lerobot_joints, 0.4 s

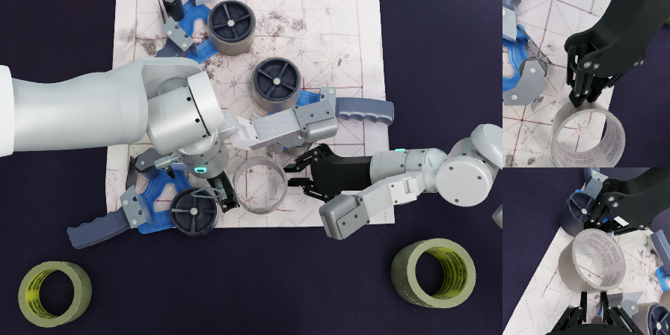R joints 18 58 -45 -113 -1 -7 45, 308 -52 81, 9 79 -61, 81 30 50, 15. L joints -108 22 126 -108 -114 54 1, 274 46 85, -20 -14 -97, -91 -33 23, 14. Camera 165 2 828, 20 2 -98, 1 -100 -1
{"right_j1.pos": 17.6, "right_j2.pos": 57.5, "right_j3.pos": -45.2, "right_j4.pos": -112.6, "right_j5.pos": -1.4, "right_j6.pos": -7.3, "right_j7.pos": 45.1, "right_grip.pos": 21, "left_j1.pos": -108.1, "left_j2.pos": 22.0, "left_j3.pos": 125.8, "left_j4.pos": -107.9, "left_j5.pos": -114.2, "left_j6.pos": 53.7, "left_j7.pos": 1.3, "left_grip.pos": 20}

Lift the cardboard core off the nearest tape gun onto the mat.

{"right_j1.pos": 15.6, "right_j2.pos": 53.8, "right_j3.pos": -48.1, "right_j4.pos": -104.9, "right_j5.pos": -5.9, "right_j6.pos": -13.5, "right_j7.pos": 41.7, "right_grip.pos": 21, "left_j1.pos": -102.1, "left_j2.pos": 18.0, "left_j3.pos": 129.4, "left_j4.pos": -103.3, "left_j5.pos": -110.6, "left_j6.pos": 47.4, "left_j7.pos": 0.8, "left_grip.pos": 20}
